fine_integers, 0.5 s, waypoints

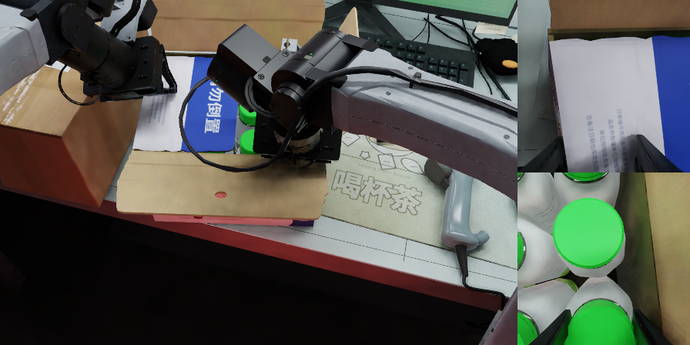R 298 -86 177, 46 -11 -88, -19 -98 3, 38. L 392 105 191, 34 -38 -86, -20 -92 33, 44. Camera -121 -6 751, 54 -3 -84, -6 -100 0
29831,-8643,17670,29639,-2794,7420,3812,39211,10512,19062,27127,-1954,5381,4396

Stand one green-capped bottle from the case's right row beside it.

29936,-8232,27578,30464,85,7445,0,38222,10360,16244,27553,-2050,4412,4096
